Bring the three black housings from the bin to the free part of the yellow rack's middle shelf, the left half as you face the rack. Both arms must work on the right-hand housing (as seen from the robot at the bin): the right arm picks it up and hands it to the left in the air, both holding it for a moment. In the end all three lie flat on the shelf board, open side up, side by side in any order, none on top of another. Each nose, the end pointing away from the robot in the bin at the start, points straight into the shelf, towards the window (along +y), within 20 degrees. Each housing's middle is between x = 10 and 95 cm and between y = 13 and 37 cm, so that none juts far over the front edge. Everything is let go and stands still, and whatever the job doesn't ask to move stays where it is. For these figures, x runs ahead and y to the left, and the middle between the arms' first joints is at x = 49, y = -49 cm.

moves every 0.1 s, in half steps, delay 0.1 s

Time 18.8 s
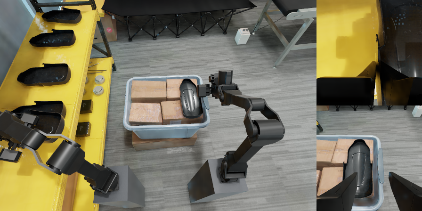C559 R566706392495570571600501506042 L349684307457590506507497600004

R503626542496500502500 L431590436500480500497
R501624541 L461602463499490499497
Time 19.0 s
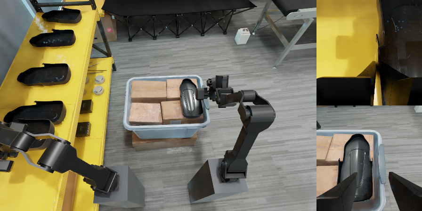C559 R566719396495571570600501506042 L342693300456590503499496600004

R500624540 L482594478
R500610530 L494568492
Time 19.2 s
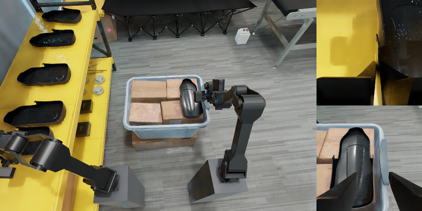C559 R566732400495572569600501506042 L340702298457590502498497600004

R500592527 L497548495
R501562520 L498536496
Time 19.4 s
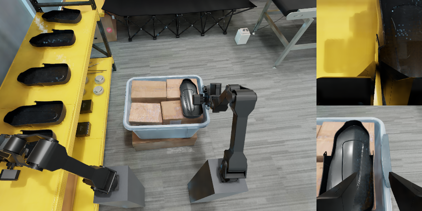C559 R566742402495572569600501506042 L340707297457590502498497600004

R499542513 L498534496
R499518507 L499520499
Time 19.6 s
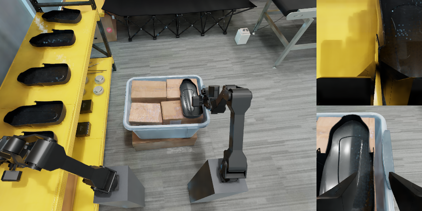C559 R566746403495572569600501506042 L340710297457590502498497600004

R499504504 L500508500
hold
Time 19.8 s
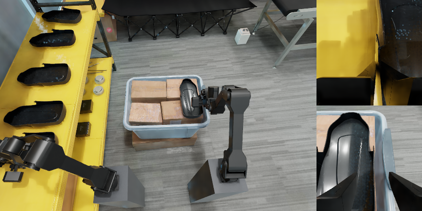C559 R566747403495572569600501506042 L339711297457590502498497600004

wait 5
R501514508 L500500500500500500540
R502530518 L500500500500500500540
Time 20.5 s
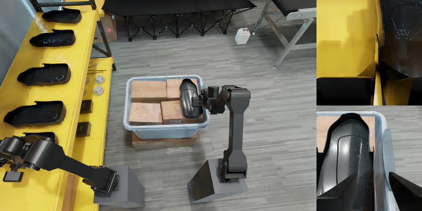C559 R566748404495572570600501506042 L339711297457590502498497600011

R503554527500498500500 L500500500500500500532
R505572531 L500500500500500500511
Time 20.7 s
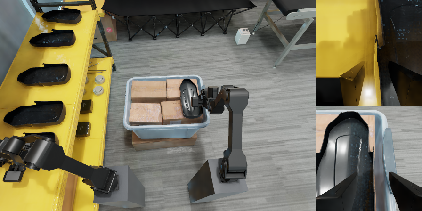C559 R566753407494572570600501506042 L339711297457590502498497600046

R502568525 L504484501
R500556516 L510466501
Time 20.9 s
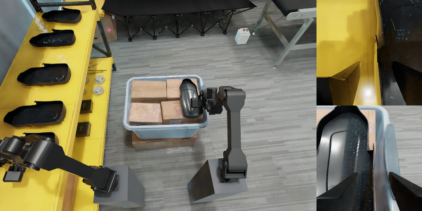C559 R567760409494572569600501507042 L340710297457590502498497600043

R499542510500500500484 L520436502
R500536506500500500484 L527416503
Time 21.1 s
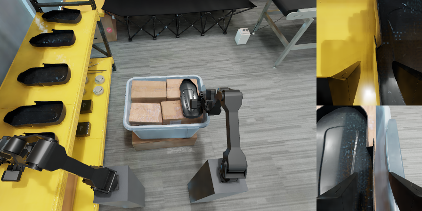C559 R566765410494572569600501507032 L341705297457590502498497600043

R500520503499500501468 L549402520501506499500
R500508500500500500481 L570402533500512497500
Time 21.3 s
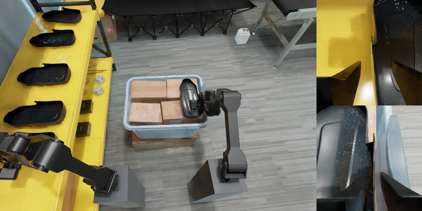C559 R566767411494572569600502507014 L345695298457590503499496600043

R499502501500500500486 L591434560500520494500
L602468578500526494500
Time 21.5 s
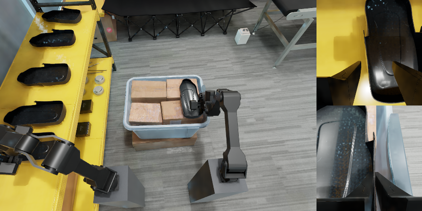C559 R567767411494572569600502507002 L354686304458591506506496600043

L611494588499532492500
L611498585499532492500
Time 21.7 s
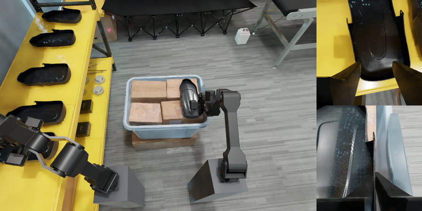C559 R567767411494572569600502507002 L365685313461592511517496598043

R501482499 L610498587499532492500
R500466500 L609498588498532493500
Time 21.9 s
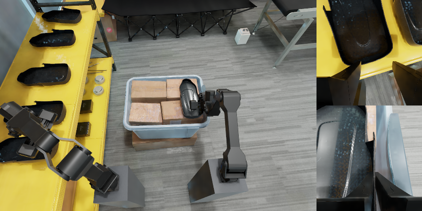C559 R567767410494572569600502507002 L376685322466593515528495596043

R500436500 L610498587498532493500
R501412501 L611500588497532492500
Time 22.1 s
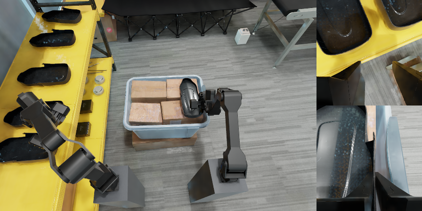C559 R567761410494572569600502507002 L387685331470594518539495592043

R491388498 L610498587497532492500
R484374494500498500498 L610498587497532495500
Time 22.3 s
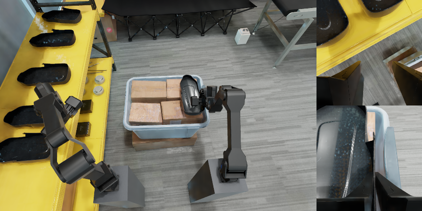C559 R566750411494572569600501507002 L398684340475595520549495587043

R459378485503494500498 L610500587497532495500
R439386478504490501498 L609500588495532493500
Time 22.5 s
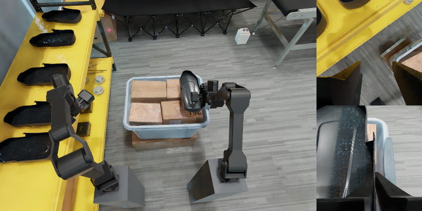C559 R563738410493572569600501509002 L409684349478595522558494581043

R413408468506488502498 L608502586495532493500
R396426464507486504498 L613506584497532495500
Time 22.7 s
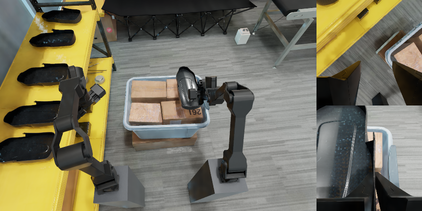C559 R555728407489570570599502514002 L420684357483596522567495574043

R381452459509484502498 L614514580496534496500
R378468456509482502498 L615522575496534496500
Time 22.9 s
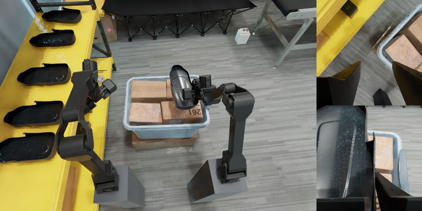C559 R543722403485568572598502519002 L431686366487596523575494566043

R377478455509484505498 L616534568497532497500
R376480456509484505498 L617542564499532499500
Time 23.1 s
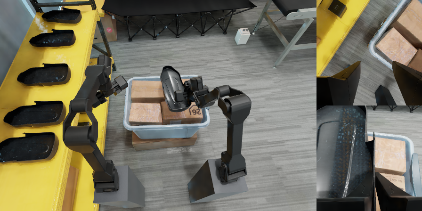C559 R531720398479566572597503526002 L443689372491597523582494557043

R376480456509484505498 L604542552499530499500
R378480456510484504498 L588540543500526500500
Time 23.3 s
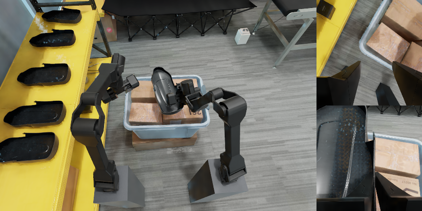C559 R518718394474563573595503531002 L454693378494597524588494548043

R394484462507486504498 L560530529500516500500
R410486468504488504498 L541522517499512501500
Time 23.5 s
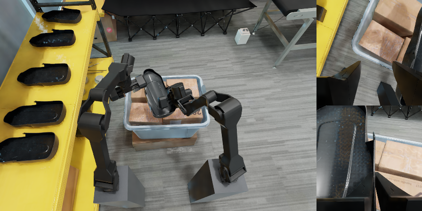C559 R507717390469561573593503536002 L461697381496597524591494542043

R439490481503492503498 L517508507
R457492486503494503498 L506504502
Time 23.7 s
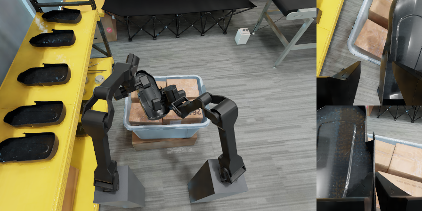C559 R500716387466560573592504540002 L464698382496597524592494539043

R481496494
R493498499
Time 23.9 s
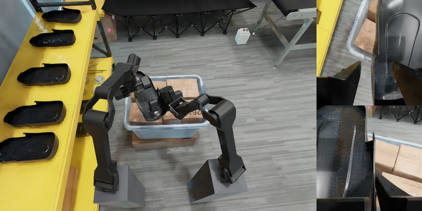C559 R497716386465559573591504541002 L464698382496597524592494539043

hold
hold
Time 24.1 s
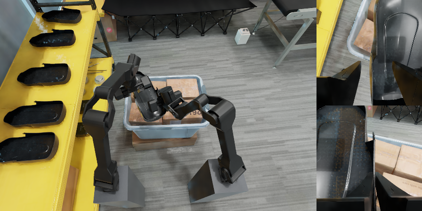C559 R498716387465559573591504541002 L463698382496597524592495539043

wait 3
L500520497500498503500
L501540493499498507500
L502558489496498507500
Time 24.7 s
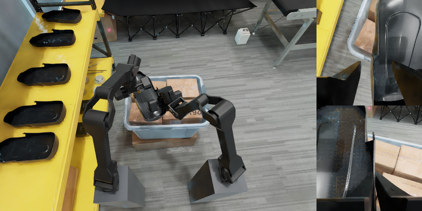C559 R498715387465559573591504541002 L463702382493597523592497540043

L503564487498498506500
L502554491500500503483
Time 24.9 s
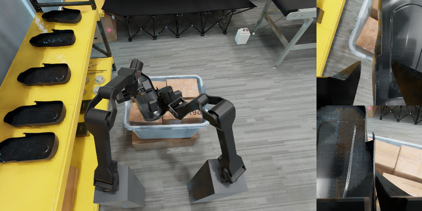C559 R498715387465559573591504541002 L464708380491597522591499541043

L499544492499500501483
L501524496500500500469
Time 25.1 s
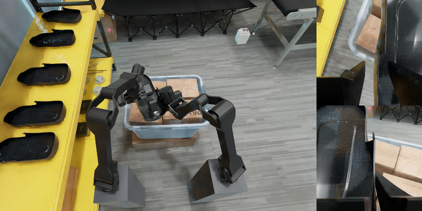C559 R498715387465559573591504541002 L464712380491597523591499541019

L500510497500500500481
L500500500500500500486
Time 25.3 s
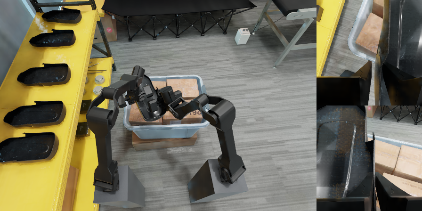C559 R498715387465559573591504540002 L464714380491597523591499541003

hold
hold
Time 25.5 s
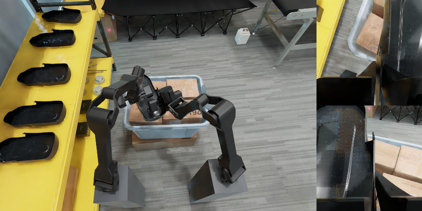C559 R498715387465559573591504540002 L464714380490597522591500541003

hold
hold
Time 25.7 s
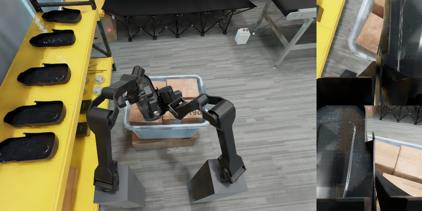C559 R498715387465559573591504540002 L464714380490597522591500541003

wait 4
R501500499501500499540
R501500501500500500540
R501502499500500500533
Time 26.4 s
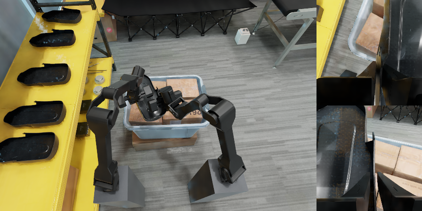C559 R497715387465558573591504540031 L464714380490597522591500541003

R499500499500500500512
hold
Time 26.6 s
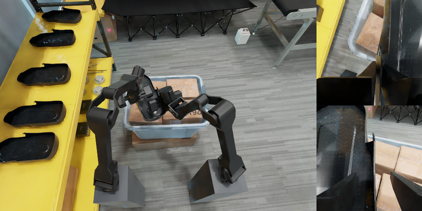C559 R497715387465558573591504540044 L464714380490597522591500541003

hold
hold
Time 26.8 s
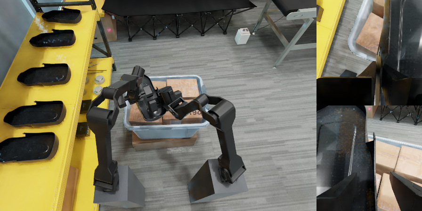C559 R497715387465559573591504541044 L464714380490597522591500541003

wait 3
R507484493
R515470484
R529444470
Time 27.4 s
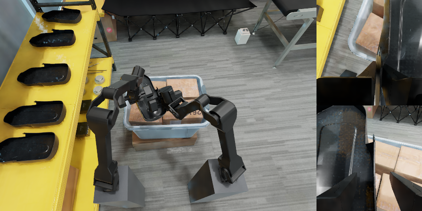C559 R498712385465558573591504541044 L464714380490597522591500541003

R540426458
R585440468500510500500
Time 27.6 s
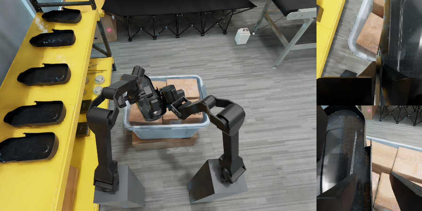C559 R502704382465558573592504540044 L464714380490597522591500541003

R619466483500518500500
R630486492499522499500 L491484495500498500497
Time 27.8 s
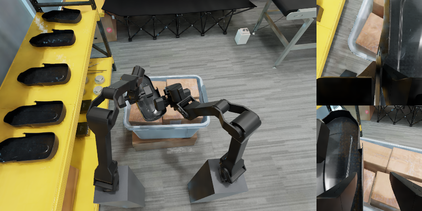C559 R514700380470558576594505534044 L464714380490597522591500541003

R616488496499518499500 L482468490499496499497
R583494496499514499500 L465440479499490499497
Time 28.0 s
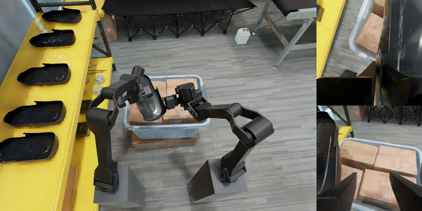C559 R526698380475558577596504528044 L462711379490597522591500542003

R558498498500510500500 L451418470500486500497
R524500497 L431404460501482499497
